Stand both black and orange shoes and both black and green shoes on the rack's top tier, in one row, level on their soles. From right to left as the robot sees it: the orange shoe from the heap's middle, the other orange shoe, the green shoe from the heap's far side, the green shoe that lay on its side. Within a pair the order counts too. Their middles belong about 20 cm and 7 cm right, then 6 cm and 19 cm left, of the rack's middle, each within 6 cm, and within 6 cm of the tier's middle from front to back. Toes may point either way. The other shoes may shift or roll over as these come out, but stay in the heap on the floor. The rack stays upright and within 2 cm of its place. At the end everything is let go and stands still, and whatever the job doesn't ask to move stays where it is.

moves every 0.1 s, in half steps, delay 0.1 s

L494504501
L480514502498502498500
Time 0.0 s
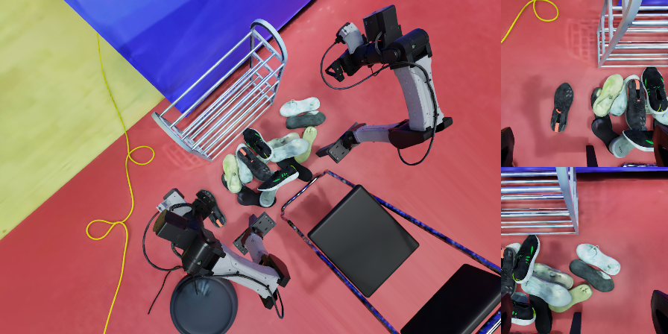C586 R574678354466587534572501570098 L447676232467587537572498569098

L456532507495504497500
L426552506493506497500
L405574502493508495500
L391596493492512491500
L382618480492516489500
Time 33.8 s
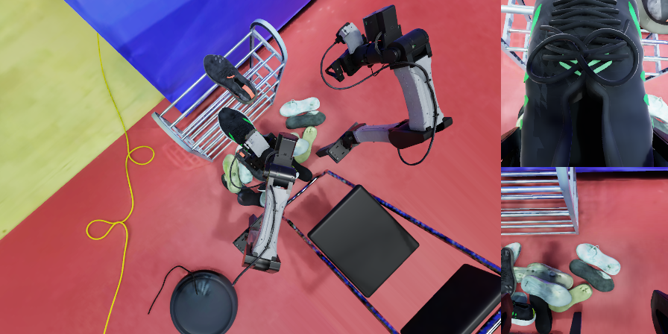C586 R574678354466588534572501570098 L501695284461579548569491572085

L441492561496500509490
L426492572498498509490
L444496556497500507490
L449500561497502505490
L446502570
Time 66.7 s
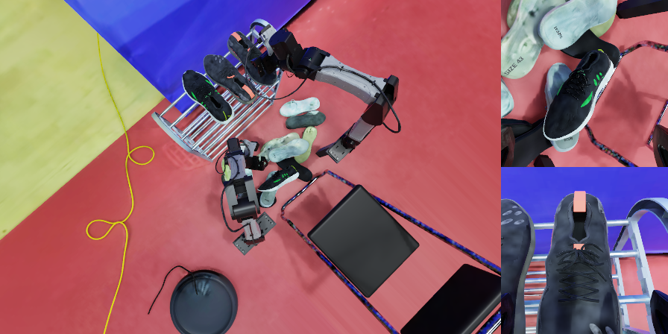C586 R509694372449564557574500567097 L509768273556582504582445484098

L531522500499510486500
L529516502500510488500
L527512503500508488500
L525508503500506488500
L523508502498504488500
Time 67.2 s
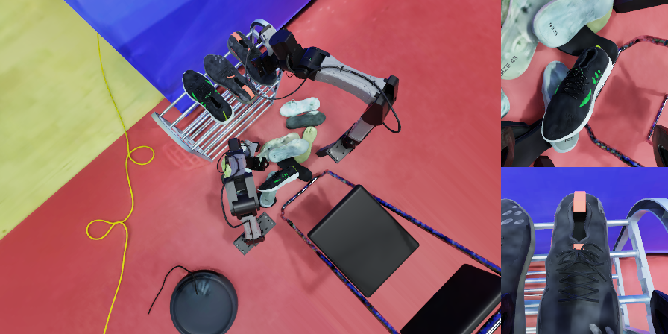C586 R509694371449564557574500567097 L510771272558581502580443481098

L523508502498504490500
L523508502498504490500
L520506498498502492500
L513502502499502494500
L506500501
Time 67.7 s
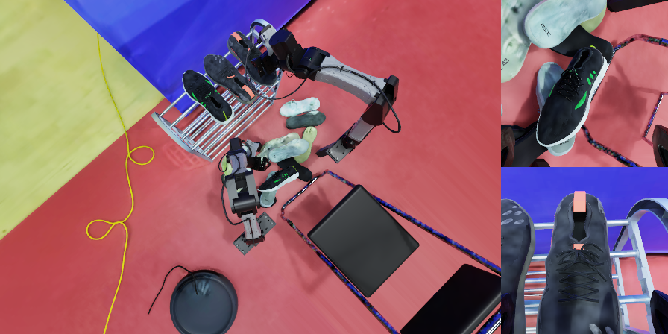C586 R509694372449564557574500567098 L513772272561579500578440480098

hold
hold
hold
L500504500
L502516502500506498500
L505532507497512494500
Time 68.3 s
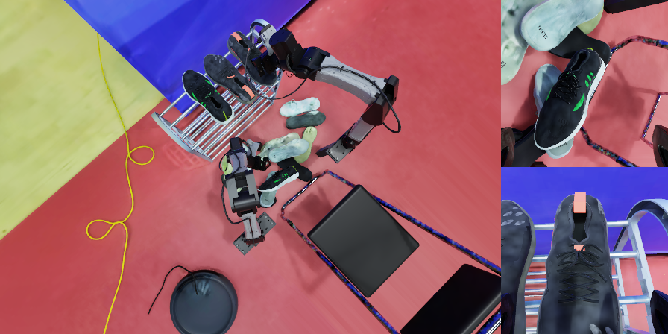C586 R509693372449564557574500567098 L513772273562578500577439480098

L512550510496520489500
L516564509497526484500
L522576506500530482500
L525586501504532477500
L527592495503534475500
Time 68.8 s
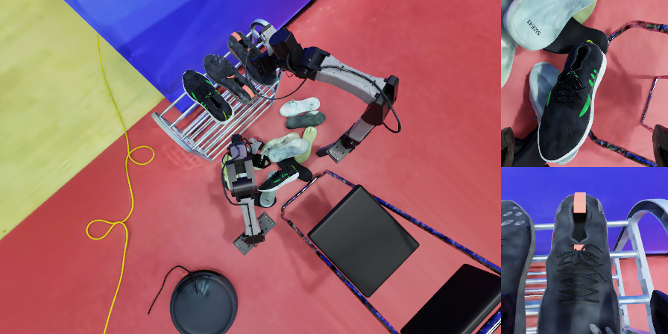C586 R509693372449564557574500567098 L516785275568572487568431474098

L529596484505532473500
L530596478506530470500
L529590472508528470500
L526582468509524472500
L522568469509520476500
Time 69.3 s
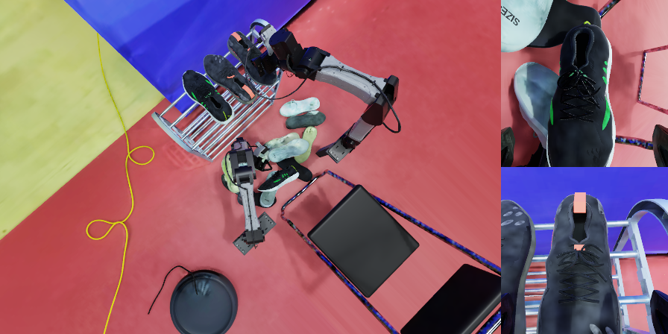C586 R509693372449564557574500567098 L522807270576558471548420465098

L519550474508514480500
L513530483507510486500
L507512493506506491500
L502500500505502495500
hold
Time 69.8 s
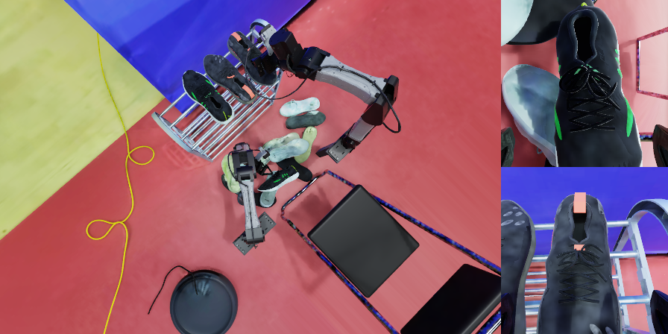C586 R509693372449564557574500567098 L525816265579551467537416459098

hold
hold
hold
L519506492496498503500
L538516484495496505500
L560520474487492507500
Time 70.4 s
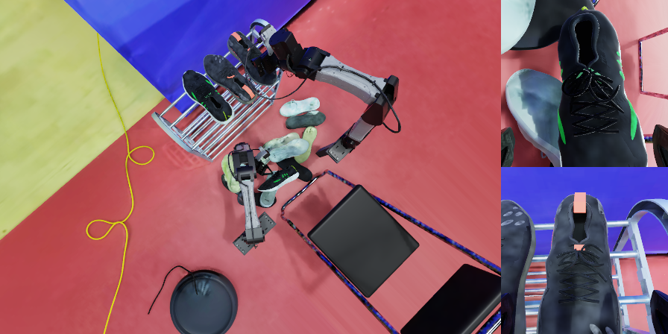C586 R509693372449564557574500567098 L526817265580552469536418456098

L574518471483490507500
L568510481481486508500
L562508486483486507500
L560510492485486505500
L556508495487488505500
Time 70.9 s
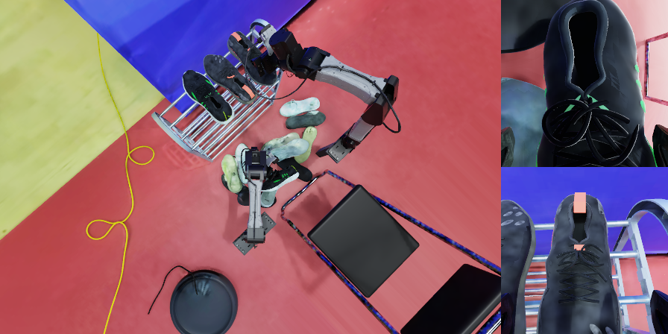C586 R509693372448564557574500567098 L540825258578554468540418459098

L551510492486490503500
L538508486486492503500
L528510484486492501500
L517510480488494500500
L512512479488494502500
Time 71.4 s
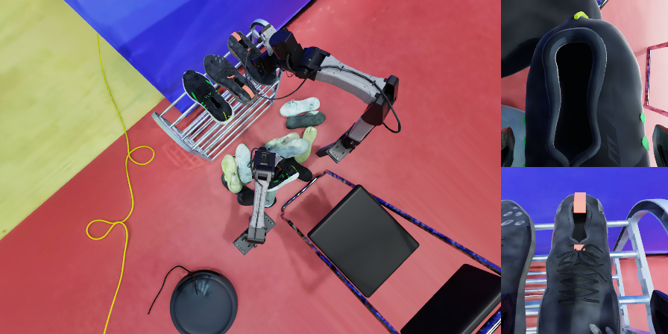C586 R509693372448564557574500567098 L549827258578554469542418461098

L507508482490496502500
L505504485490496502500
L501504485490496502500
L499504486492496502500
L499504486492498502500
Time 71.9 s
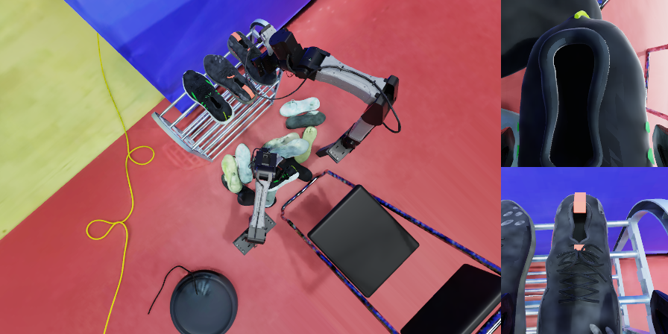C586 R509693372448564557574500567098 L550828258578554470542417463098

L499504486492498502500
L500504490494498501460
L501502494496498501460
L499504496498500502465
L499504496498500502465
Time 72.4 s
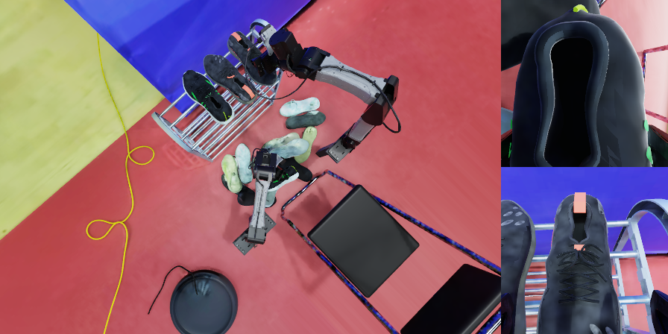C586 R509693372448564557574500567098 L550828256579553469542416466086

L497504496498500502465
L499488496
L499472496
L498446502
L501420516
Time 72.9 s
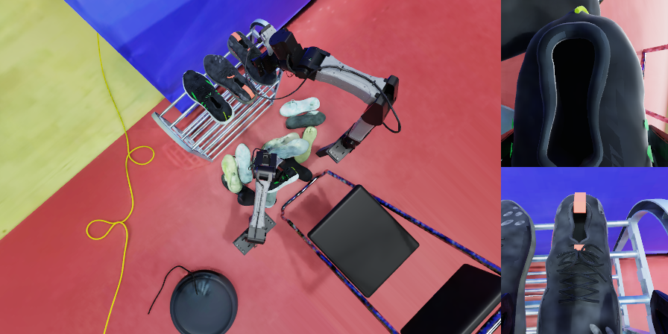C586 R509693372448564557574500567098 L550828253579553468543416468084

L506390540510500498469
L510368559515500495469
L512380561517498493469
L512400551515498491490
L509432537511498492490
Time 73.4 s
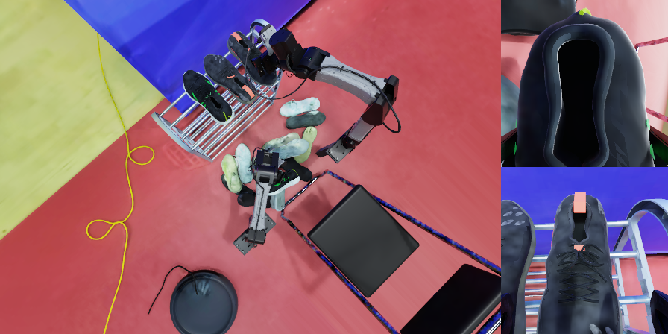C586 R509693372448564557574500567098 L549814252577555466546417468082

L508450529507498493490
L509458533507498493490
L509458537509498492490
L510460539511498492490
L510460539511498492490
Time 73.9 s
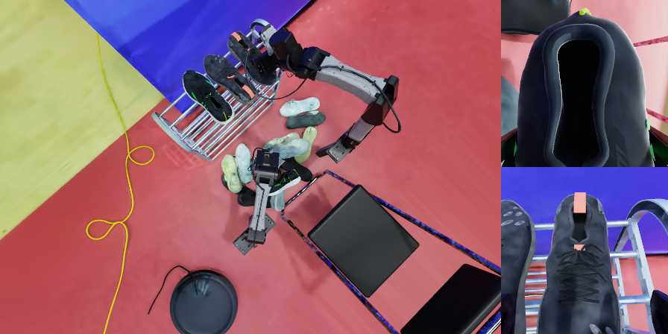C586 R509693372448564557574500567098 L549811251576555466546417469082

L509462537511498492490
L507472527509498492490
L505484515505498495490
L503494504
hold
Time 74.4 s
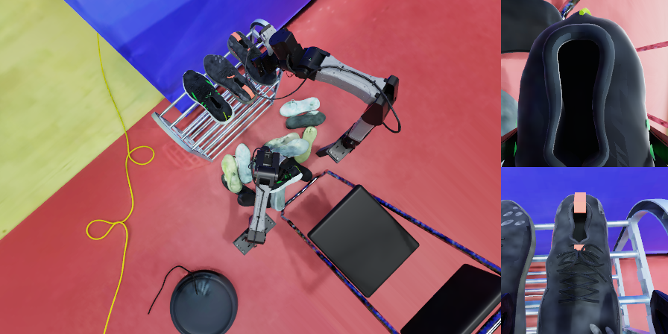C586 R509693372448564557574500567098 L550807256578554469544417466082

hold
hold
hold
hold
hold
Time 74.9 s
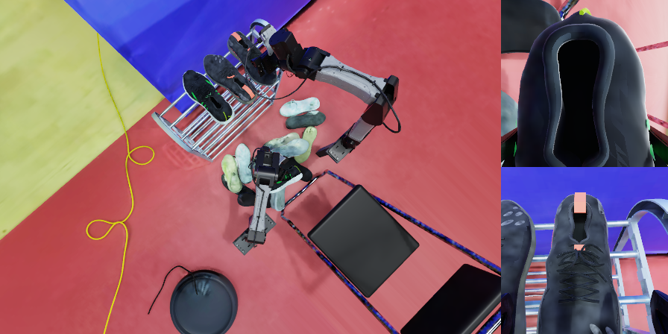C586 R509693372448564557574500567098 L550806256578554469543417466082

L489482508501498504490
L480462512502494508490
L466432523503488514490
L448414535502480520490
L434404537503476526490
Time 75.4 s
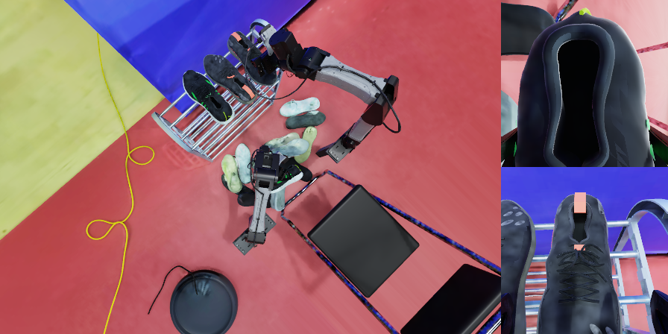C586 R509693372448564557574500567098 L548798258578556472546418465082

L427402535501474528490
L423404525500472531490
L421406524500470533490
L418408520500468533490
L418408520503468534490
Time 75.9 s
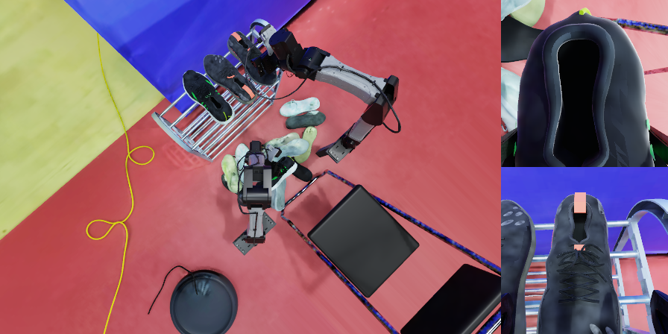C586 R509693372448564557574500567098 L536773265573568490562428469082

L416408519503466534490
L415408515505464534490
L415410513505462534490
L412410511505462534490
L412410509507462533490
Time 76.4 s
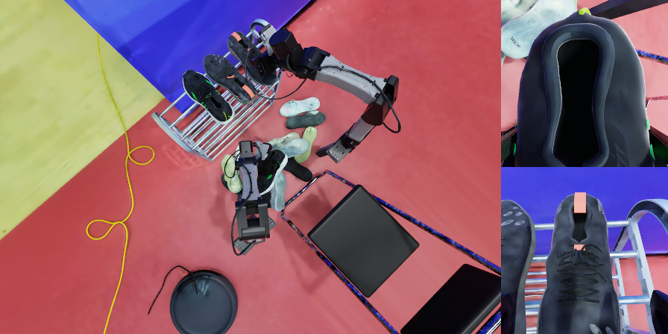C586 R509693372448564557574500567098 L522748269561579510579442479082

L409406512509460535490
L406400519513460534490
L403392525515458536490
L400388530518458537490
L398386528520456537490
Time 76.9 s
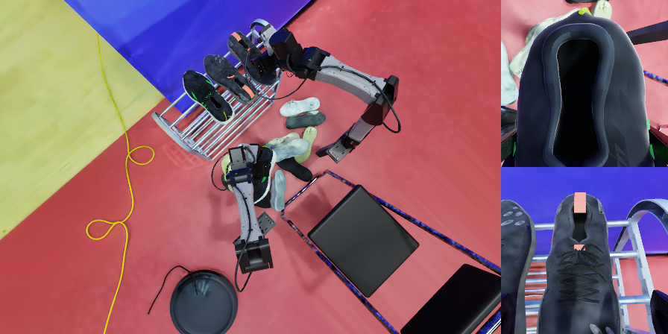C586 R509693372448564557574500567098 L508727268544586527590456494082

L393386527520456537490
L389386526520454537490
L386386531520454537490
L382388533520452537490
L376394543518452537490
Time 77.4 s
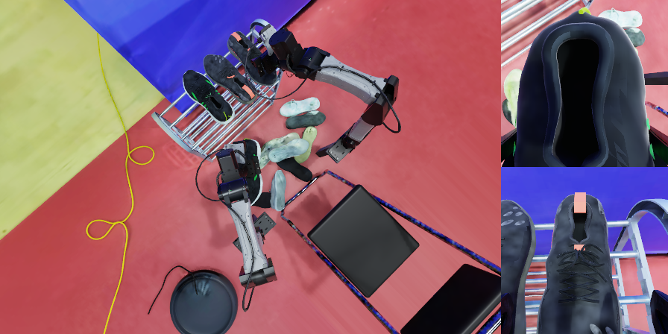C586 R509693372448564557574500567098 L493704271520586547595472511082

L371400548516450538490
L374424553513452534490
L381458558506456529490
L385478559501458526490
L409486544500468522490
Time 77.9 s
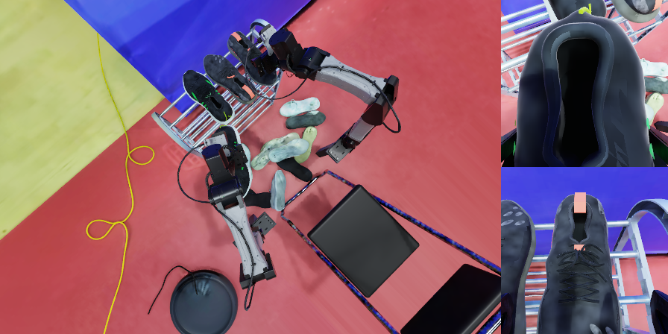C586 R509693372448564557574500567098 L476688280495581559594484530082

L407486547502468522490
L403488554502466522490
L392490570503464524490
L410498550500468520490
L409508546498468521490
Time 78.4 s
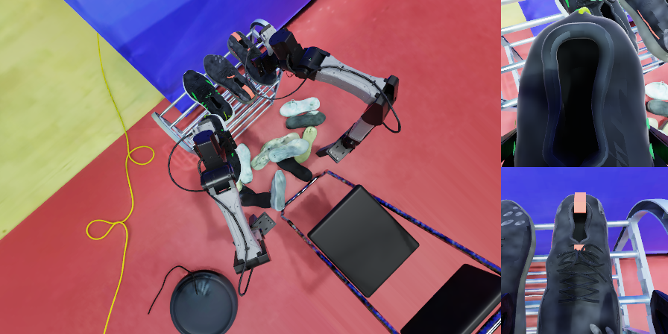C586 R509693372448564557574500567098 L465687290482579559591490541082

L406510551498468523490
L395514566501464524490
L411516546498468521490
L412524540496468519490
L408524542498466521490
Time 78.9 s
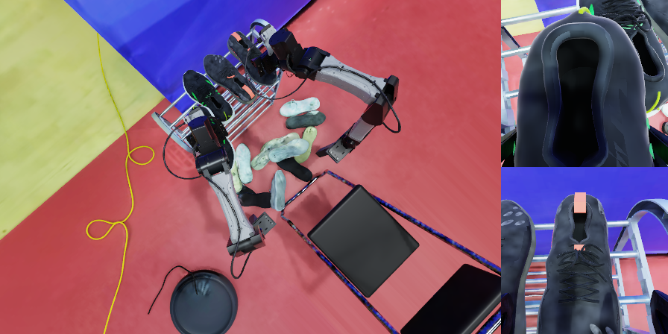C586 R509693372448564557574500567098 L456692299472578556586495550082

L399528555498464523490
L414526537498468519490
L413530535496470519490
L410528540498470521490
L402530550498470523490
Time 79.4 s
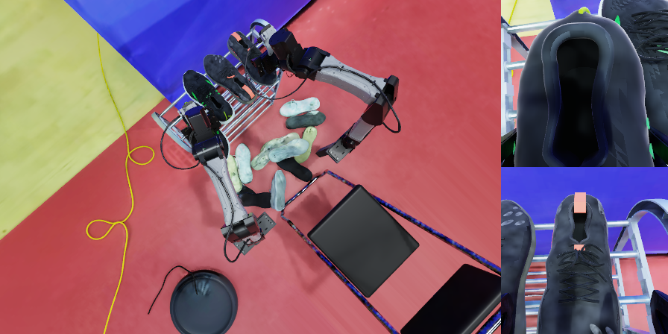C586 R509693372448564557574500567098 L447698307463577552581500558082

L415530533496474519490
L420526528497476517490
L422516528499478516490
L421508532501480516490
L426512527499482516490
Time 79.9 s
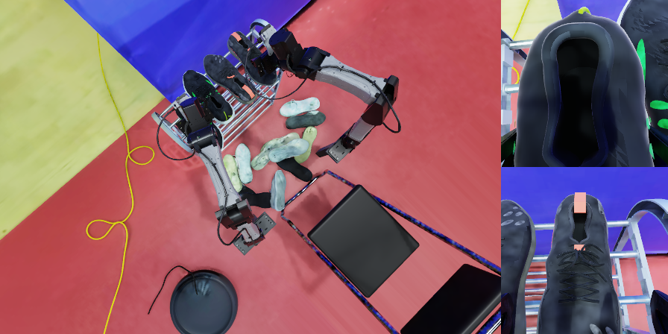C586 R509693372448564557574500567098 L439705315458576549578503563082

L432516519497482515490
L441514512497484515490
L445512509497484515490
L445508509497484515490
L443508511497486515490
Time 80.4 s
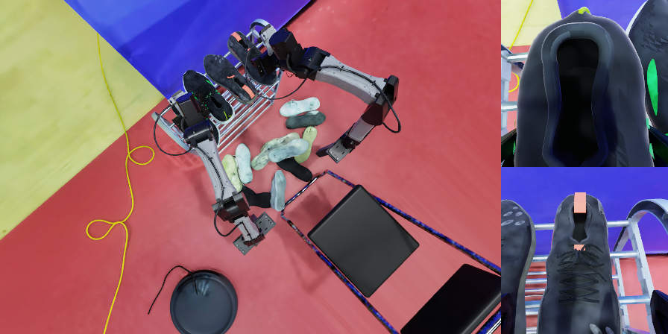C586 R509693372448564557574500567098 L435707319457576549577503564082

L443510509496486513490
L444514507494486513490
L448514506494486513490
L454512503494486513490
L457508500496488513490
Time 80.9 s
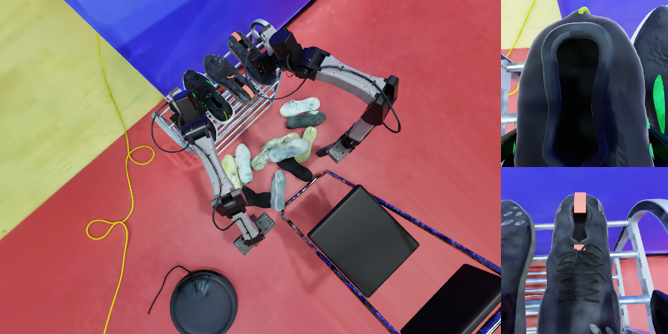C586 R509693372448564557574500567098 L432708321456576549576503565082

L457506498497488515490
L457506498497488515490
L458506496496488513490
L462506495494488513490
L470504494496490511490
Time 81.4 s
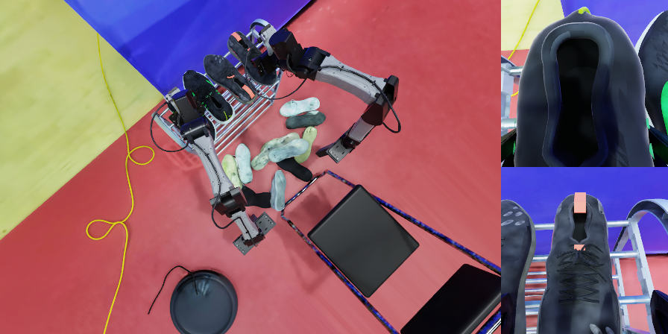C586 R509693372448564557574500567098 L430709322454575548575504566082

L483498495498494509490
L491494498499496504490
L496496499
hold
L502504500
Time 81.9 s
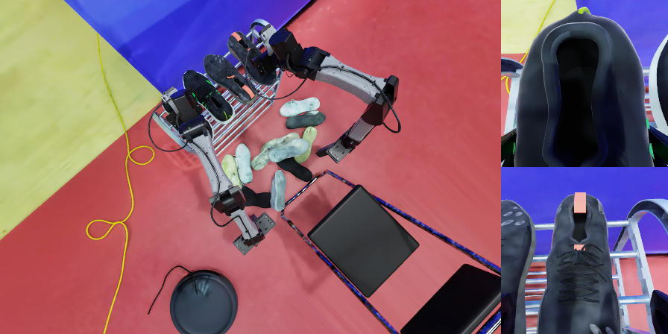C586 R509693372448564557574500567098 L427708321449573545572508569082

L504506499
L502504500
hold
hold
hold
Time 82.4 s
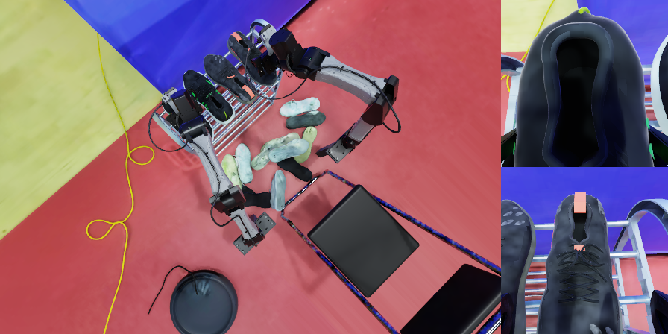C586 R509693372448564557574500567098 L427709321449574544572509569082

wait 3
L504508499502500502490
L506514497
L510526490500502502490
L515520483
L517500482505502503490
L518506478
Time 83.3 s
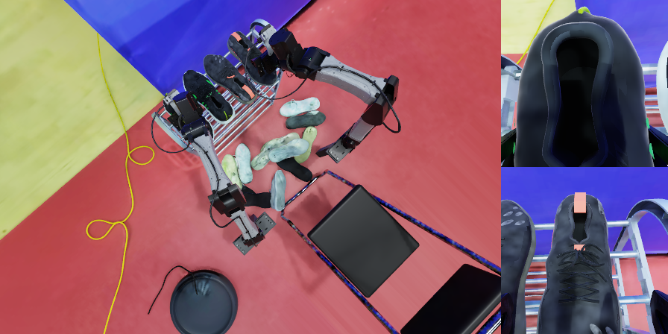C586 R509693372448564557574500567098 L426714322448572546572507569083

L518506480
L517506480
L517506482
L517506484
L517506484496502499516
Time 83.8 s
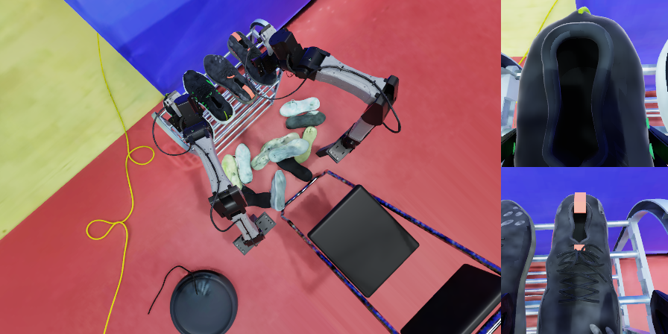C586 R509693372448564557574500567098 L426714322447570548572507569083

L515506485496502499516
L514506487496502501514
L509498494
L504492497
L502494500
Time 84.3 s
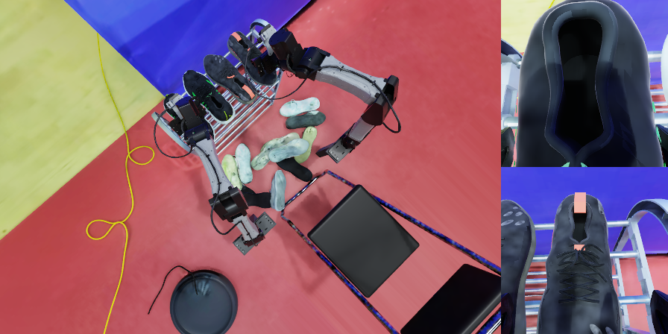C586 R509693372448564557574500567098 L427715319448571547572508569097

L509488494
L518478488
L527466480
L534458477
L547448468
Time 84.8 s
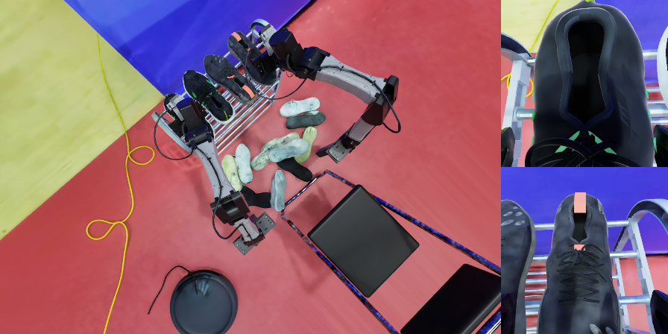C586 R509693372448564557574500567098 L429711316447571547572509569097

L553440461
L555440457
L553440457
L542460465
L532476475
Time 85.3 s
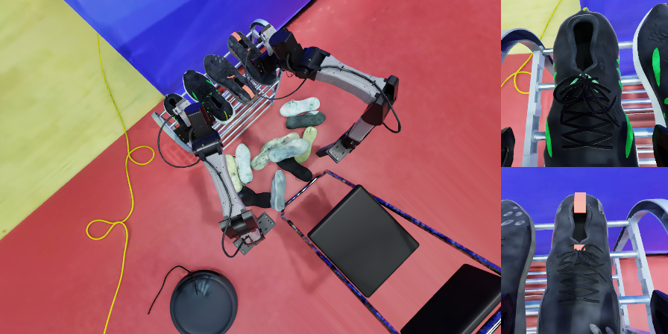C586 R509693372448564557574500567098 L440696307447570548573509568097

L518500488
L509512496499496494500
L504516501497498494500
L505514503
L503512506
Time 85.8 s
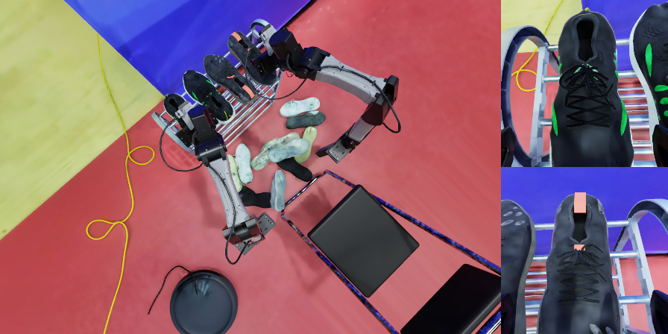C586 R509693372448564557574500567098 L442693304447570547573509568097

L503510506
L503510506
L503510506
L502510508
L501508506
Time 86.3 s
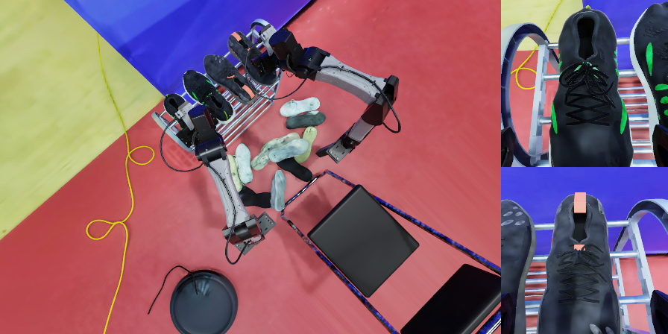C586 R509693372448564557574500567098 L442694304447570547572509569097

L501508506
L501508506
L501508506
L499506504
L499500504
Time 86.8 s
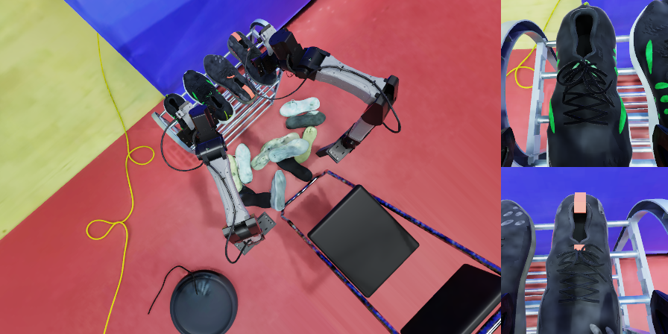C586 R509693372448564557574500567098 L443695305447571547572509569097

L498498502
L500496502
hold
hold
hold
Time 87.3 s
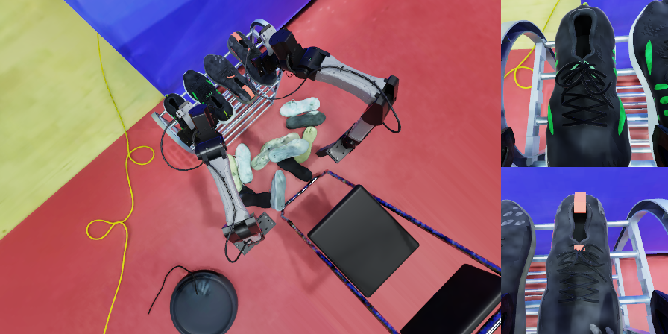C586 R509693372448564557574500567098 L443695305447571547572508569097

hold
hold
hold
hold
hold
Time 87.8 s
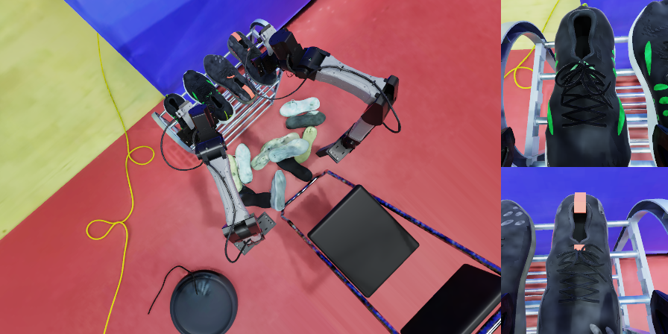C586 R509693372448564557574500567098 L443695305447571547572508569097

hold
hold
hold
hold
hold
